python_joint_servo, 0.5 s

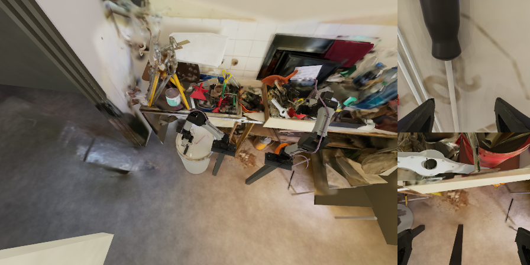R joints -13 75 91 -79 -6 -12, 277 -275 306, 46 0 -89, 0 -100 0, 90. L joints 82 142 69 -15 0 -92, 51 587 -156, 1 2 -100, 11 99 2, 54. Camera -561 309 1149, 49 13 -86, 26 -97 0
right.servo_j([-0.227, 1.313, 1.586, -1.377, -0.106, -0.203])
right.gripper.move(0.090)
left.servo_j([1.432, 2.478, 1.199, -0.267, 0.007, -1.603])
left.gripper.move(0.054)

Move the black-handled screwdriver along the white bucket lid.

left.servo_j([1.583, 2.365, 1.130, -0.304, 0.004, -1.462])
left.gripper.move(0.055)
